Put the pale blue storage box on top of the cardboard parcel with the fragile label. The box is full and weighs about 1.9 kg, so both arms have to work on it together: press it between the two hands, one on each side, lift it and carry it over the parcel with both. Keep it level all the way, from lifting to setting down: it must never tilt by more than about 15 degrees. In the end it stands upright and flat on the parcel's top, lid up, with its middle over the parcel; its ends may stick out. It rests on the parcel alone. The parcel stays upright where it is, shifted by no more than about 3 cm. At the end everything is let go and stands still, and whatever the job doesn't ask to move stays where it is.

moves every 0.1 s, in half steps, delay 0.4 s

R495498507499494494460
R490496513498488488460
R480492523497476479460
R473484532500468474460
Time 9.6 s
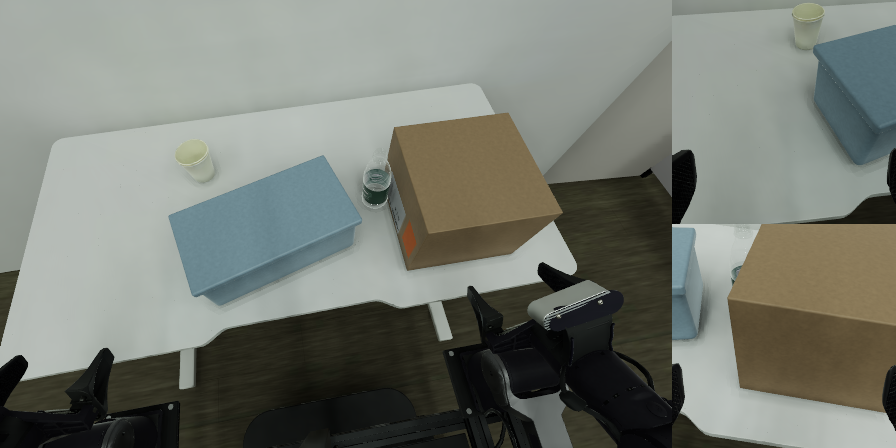C563 R553614284479549585595491528100 L406614263493550586600500508100

R468474538504462472460
R466470539507460471463
R463466541508462471478
R463466543510462471500
R461466545512462472500
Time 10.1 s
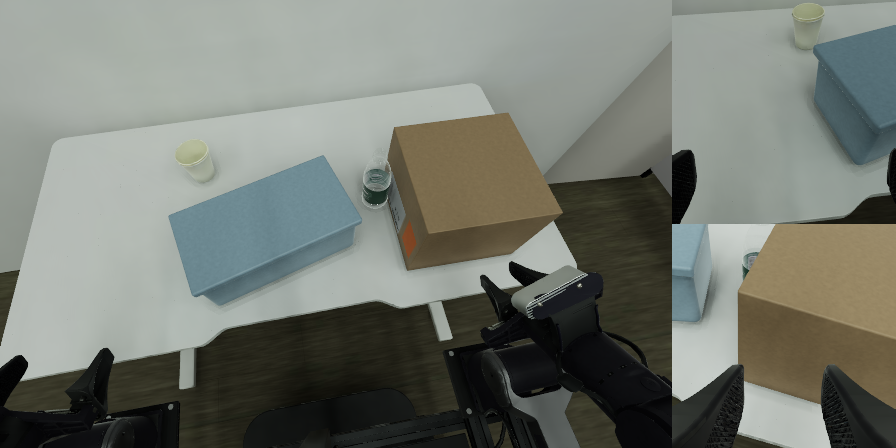C563 R551615287475555580590482541030 L406614263493550586600500508100

R457464546514460474500
R458466548516462472500
R456466550516462472500
R453470554516460472500
R447472555516460474500
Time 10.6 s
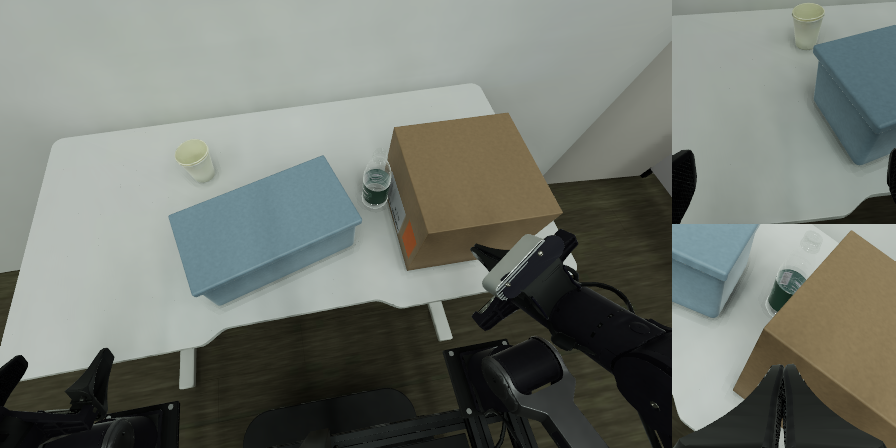C563 R543610295464559573570465563000 L406614263493550586600500508100

R443476558518460476500
R440480562518462476500
R439490566516462474500
R435498567514462474500
R454498548511476483500
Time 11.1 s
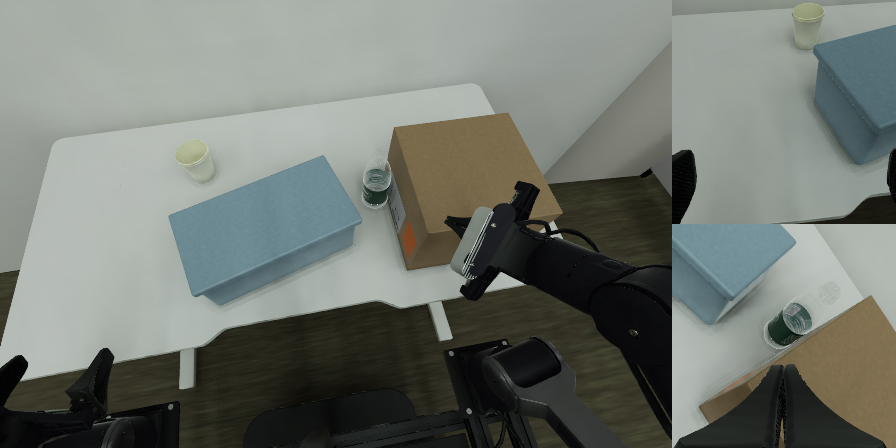C563 R535606305457561567541447575000 L406614263493550586600500508100

R457508546509478483500
R454516552509476481500
R458516550509478481500
R458526550507478481500
R456538552505478483500
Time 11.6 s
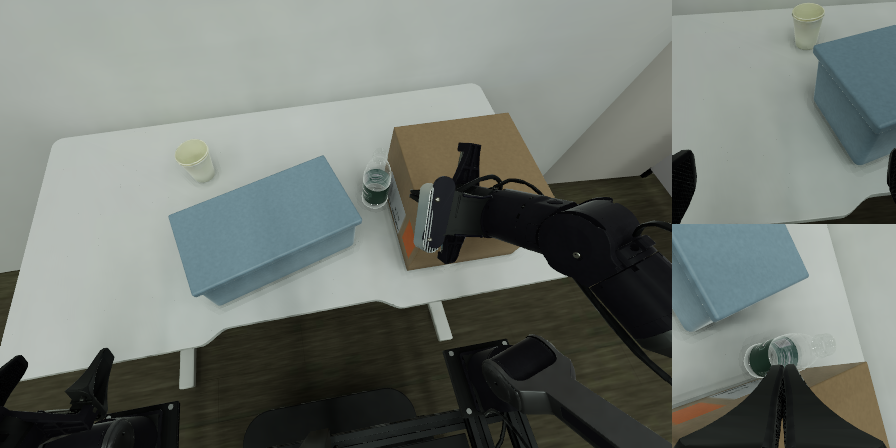C563 R524606317453565560512437577000 L406614263493550586600500508100

R457542554505478481500
R460550551503478480500
R462556549501480482500
R464562547499480482500
R474540535500488488500
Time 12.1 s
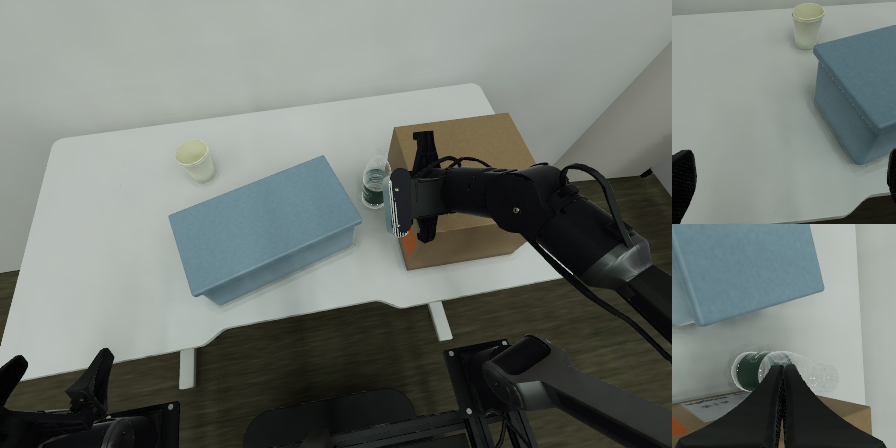C563 R516616327454572552487437576000 L406614263493550586600500508100

R479544529500488490500
R481554530498488488500
R481564533498486486500
R484548526500490490500
R486540522499492492500
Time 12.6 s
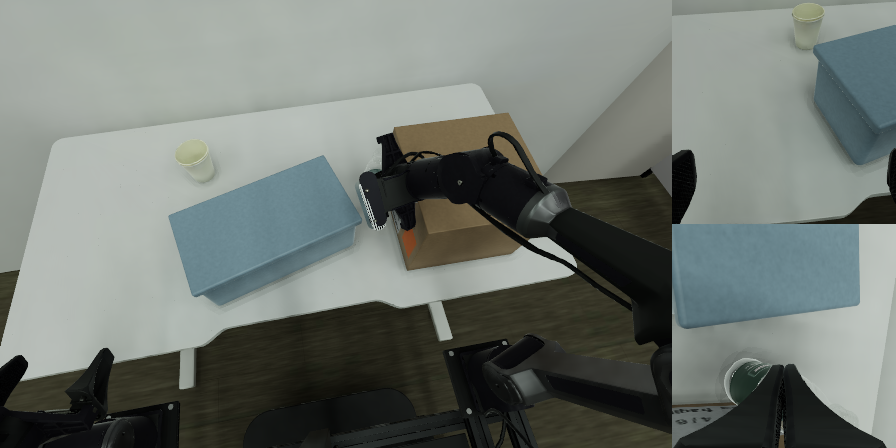C563 R511627334458579545472441576000 L406614263493550586600500508100

R489534519499492494500
R491534517499494494500
R492530513499494496500
R494522513499496496500
R494518513
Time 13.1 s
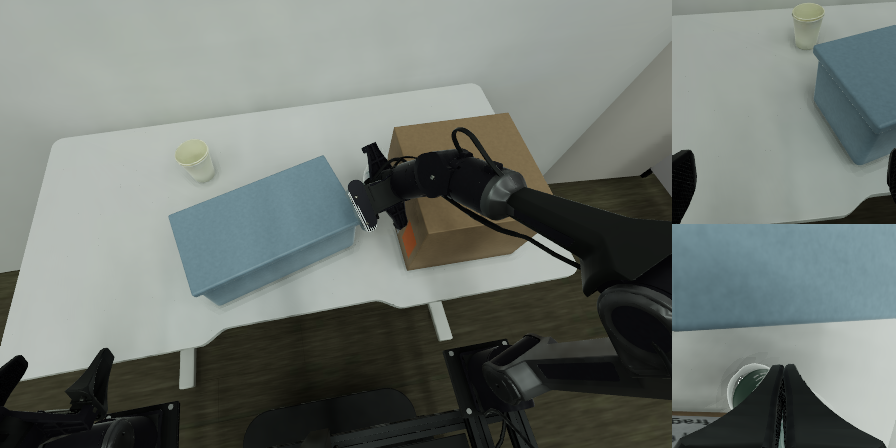C563 R509639339462584539460447575000 L406614263493550586600500508100

R494514513500498498500
R496514514
R496514512500498498500
R496514512500498498500
R494508511
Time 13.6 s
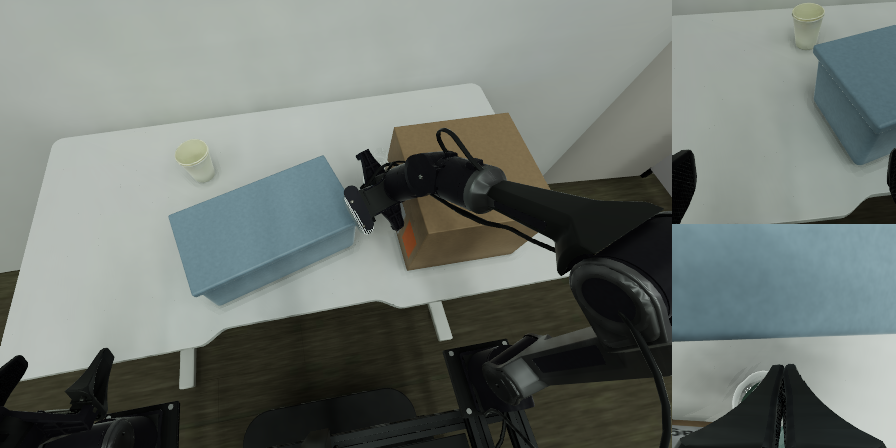C563 R509645340464586536456451575000 L406614263493550586600500508100

R495502509
R497498510
R497496510
R497496510
R497496508
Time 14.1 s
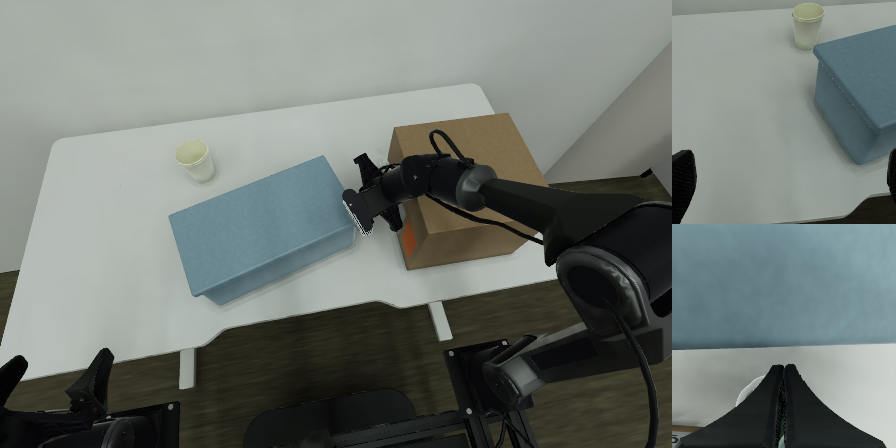C563 R508648340465587534453452574000 L406614263493550586600500508100

R497498506
R497500504
hold
hold
hold
hold
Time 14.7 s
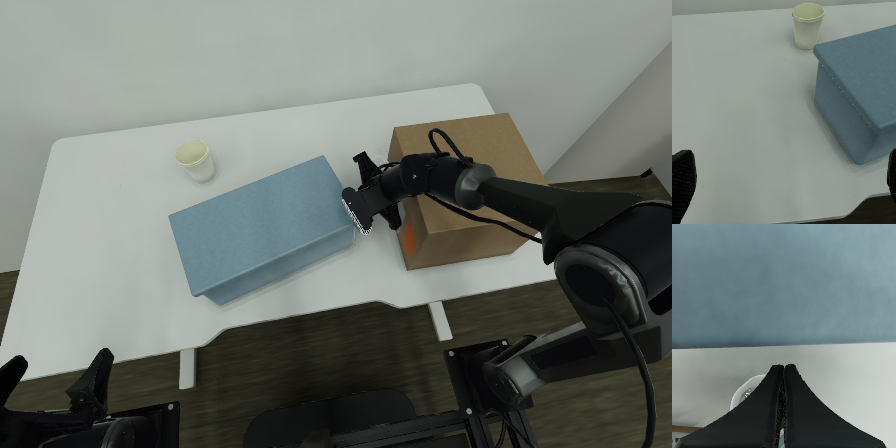C563 R508648341465587535453451574000 L406614263493550586600500508100

R492498497
R483496495
R477496490
R476500488
R478502486498498498500
R480500487498496500500
R476500482
R469498477498492502500
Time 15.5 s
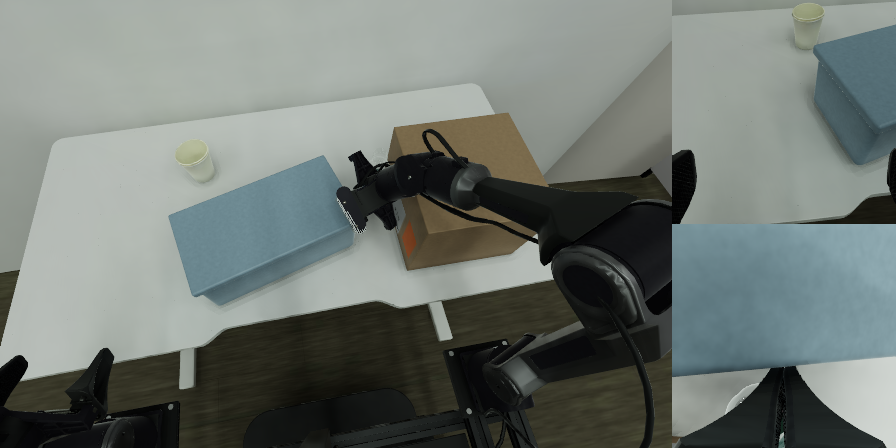C563 R505647341464587535454451574000 L406614263493550586600500508100

R456498473498494502500
R448496470500494502500
R434494466499494504500
R427492464501496504500
R420490466503496505500
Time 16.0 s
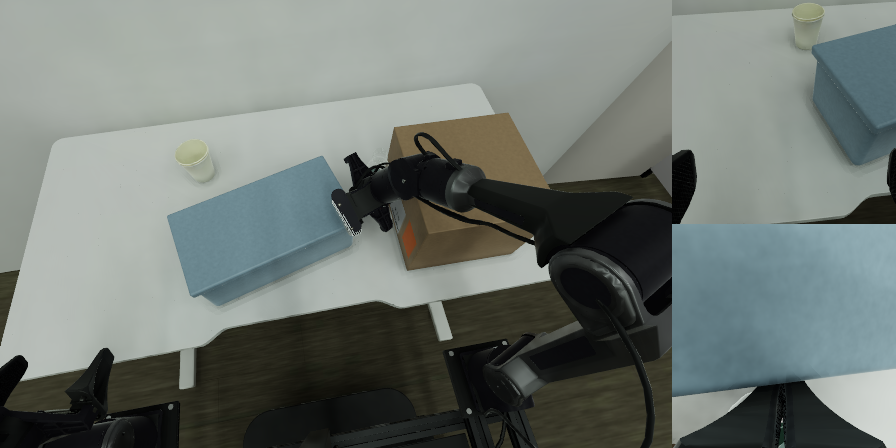C563 R503647340465587535454451574000 L406615263493550586600500508100

R418490465503496507500
R416488465503496507500
R416486465503496507500
R415486463505496507500
R417486461503496509500
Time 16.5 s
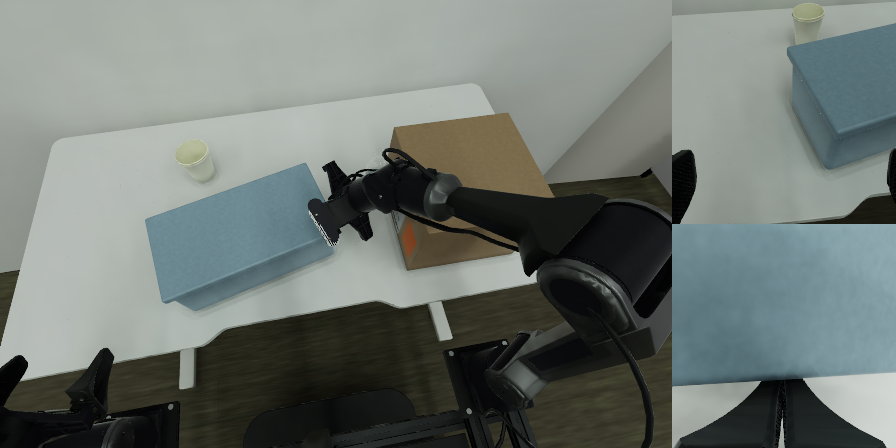C563 R493647335463586535453451573000 L406615263493550586600500508100

R432488467503498507500
R447488474501498504500
R480498487500500500500
R505506497499502496500
R521508505499502494500
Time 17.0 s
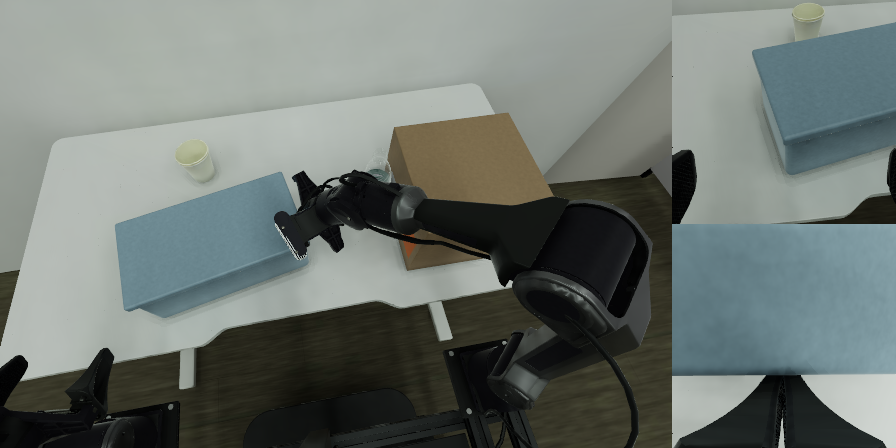C563 R479646329461585535454449573000 L406615263493550586600500508100

R531508509499502494500
R537510510497502493500
R535510507497502493500
R530502503
R526498502
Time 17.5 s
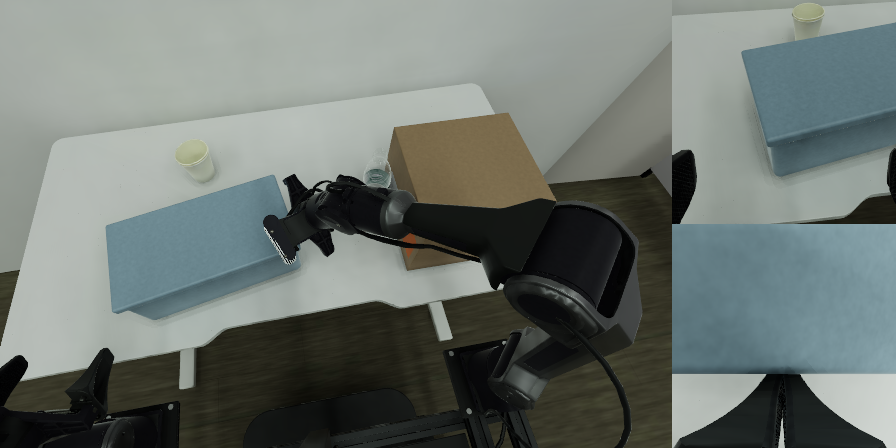C563 R477646328462585536455449573000 L406615263493550586600500508100

R526494502
R526494502
R528494500
R528496500
R523496497
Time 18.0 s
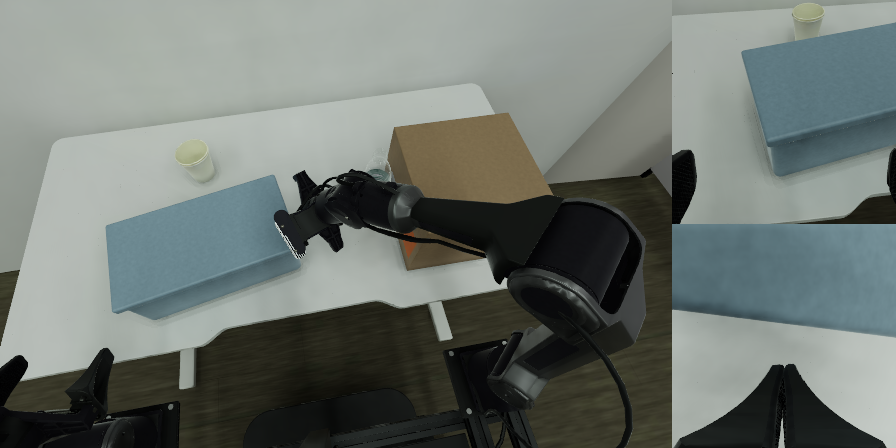C563 R481647331464586535454450574000 L406615263493550586600500508100

R515498494
R511500494
R511500494
R511500494
R511500494
